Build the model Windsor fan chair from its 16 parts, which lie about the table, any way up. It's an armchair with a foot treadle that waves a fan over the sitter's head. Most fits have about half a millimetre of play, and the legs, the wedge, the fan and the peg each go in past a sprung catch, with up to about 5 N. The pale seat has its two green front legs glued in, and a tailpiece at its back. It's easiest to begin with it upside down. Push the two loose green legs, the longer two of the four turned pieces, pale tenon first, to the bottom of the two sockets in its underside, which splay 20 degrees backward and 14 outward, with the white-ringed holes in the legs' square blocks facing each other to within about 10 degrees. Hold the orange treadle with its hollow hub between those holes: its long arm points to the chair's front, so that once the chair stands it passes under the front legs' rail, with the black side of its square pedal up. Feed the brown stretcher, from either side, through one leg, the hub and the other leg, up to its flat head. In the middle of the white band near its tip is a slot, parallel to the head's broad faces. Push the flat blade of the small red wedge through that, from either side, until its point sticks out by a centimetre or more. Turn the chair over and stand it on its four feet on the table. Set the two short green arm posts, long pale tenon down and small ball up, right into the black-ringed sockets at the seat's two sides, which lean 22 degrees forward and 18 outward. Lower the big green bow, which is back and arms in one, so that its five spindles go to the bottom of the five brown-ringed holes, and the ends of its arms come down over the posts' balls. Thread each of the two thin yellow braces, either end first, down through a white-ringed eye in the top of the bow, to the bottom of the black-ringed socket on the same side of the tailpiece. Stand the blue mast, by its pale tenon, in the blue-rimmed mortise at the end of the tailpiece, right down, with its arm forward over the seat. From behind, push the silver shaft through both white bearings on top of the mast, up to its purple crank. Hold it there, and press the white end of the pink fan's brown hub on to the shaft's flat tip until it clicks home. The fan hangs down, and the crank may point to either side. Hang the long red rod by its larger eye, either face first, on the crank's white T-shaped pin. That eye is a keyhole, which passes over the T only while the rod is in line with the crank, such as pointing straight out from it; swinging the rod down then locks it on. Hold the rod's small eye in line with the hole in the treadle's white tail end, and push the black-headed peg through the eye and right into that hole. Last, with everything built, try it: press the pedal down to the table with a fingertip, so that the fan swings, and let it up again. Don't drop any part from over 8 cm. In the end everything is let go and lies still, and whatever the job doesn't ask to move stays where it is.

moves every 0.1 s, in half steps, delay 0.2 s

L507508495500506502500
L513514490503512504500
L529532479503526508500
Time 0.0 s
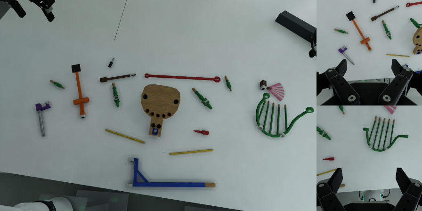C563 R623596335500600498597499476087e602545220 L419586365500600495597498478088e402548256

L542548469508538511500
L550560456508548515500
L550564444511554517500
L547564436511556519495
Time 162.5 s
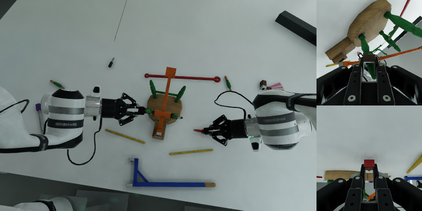C563 R558686314425564516480501402015e597549232 L490665330591539510518439577022e408548254

R495452574511458492490
R493464582513452490490
R490478580512448486490
R490492579510446484490
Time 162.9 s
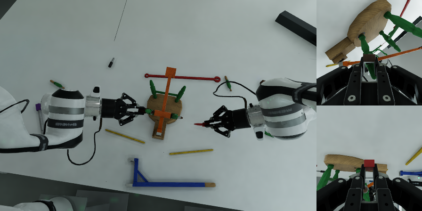C563 R557675319424564509495508400015e598548230 L490665330591539510518439577022e408548254

R487504573509444482490
R483510570509444482490
R478512564509444480490
R477512558511442480490
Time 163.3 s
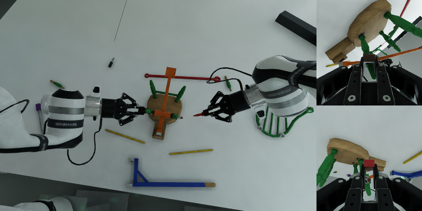C563 R555668327427568498517516403015e597549234 L490665330591539510518439577022e408548254

R476510552513442478490
R475508548513442478490
R474506543515442477490
R474504541514444475490
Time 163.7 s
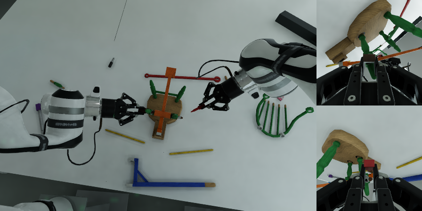C563 R550664334437576484546520414015e594553241 L490665330591539510518439577022e408548254

R471504535514444473490
R470502531514446473490
R466500528516446471490
R464498526515448469490
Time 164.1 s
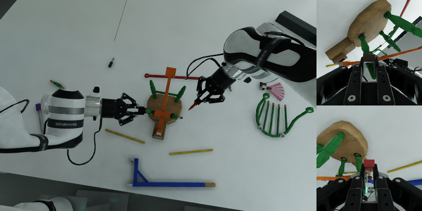C563 R545661337451584476569521431015e591555244 L490665330591539510518439577022e408548254

R461496522517448467490
R457492521517450467490
R452490514517452467490
R447488510517456467490
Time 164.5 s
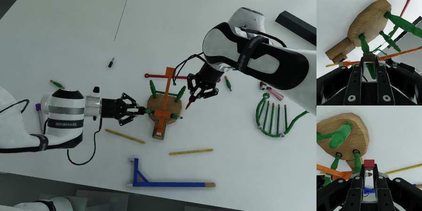C563 R539656338469592475586516452015e587556244 L490665330591539510518439577022e408548254

R458498505514466472490
R470508503509478478490
R486516500505488483490
R496518503504492485490
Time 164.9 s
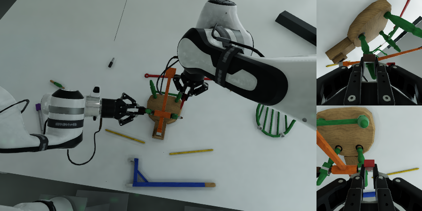C563 R530652336486597479596508472015e583555242 L490665330591539510518439577022e408548254

R501518504504494487490
R500520502502496489490
R500524498503498491490
R502524498503500491490
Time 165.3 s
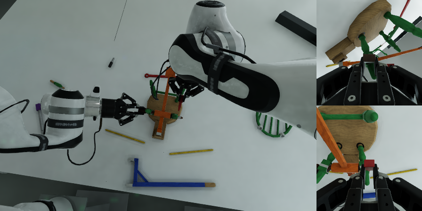C563 R528652335490598480597505477015e581555241 L490665330591539510518439577022e408548254

R504524499503500491490
R505522503503500491490
R505520505503500491490
R505518507503502491490
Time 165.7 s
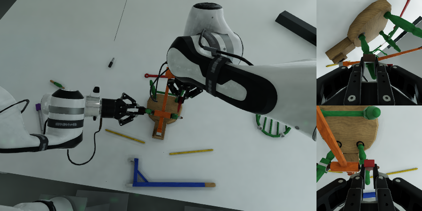C563 R527653333491597480597504478015e581555241 L490665330591539510518439577022e408548254

R507518507503502493490
R503516508503500495490
R501514508
R501510508
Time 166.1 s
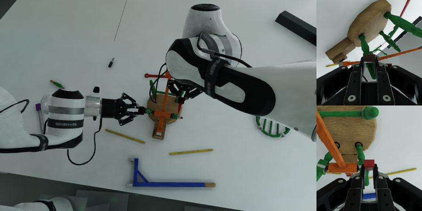C563 R528654333493598480597503477015e581555241 L490665330591539510518439577022e408548254

R501506506
R501504506
R501504506
R499502504
